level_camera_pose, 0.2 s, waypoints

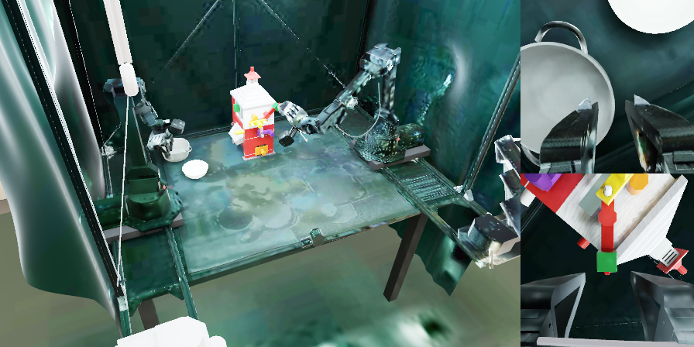R 89 696 1265, -54 17 82, -61 -76 -24, 41. L -362 869 1243, 28 96 7, -13 11 -99, 25. Camera 936, 0 62 78, 100 0 0
R522674566446517582439424476041 L409717561528596507487511401025

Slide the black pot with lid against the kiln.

R522674566446517582439424476042 L410719561528596507489511401025
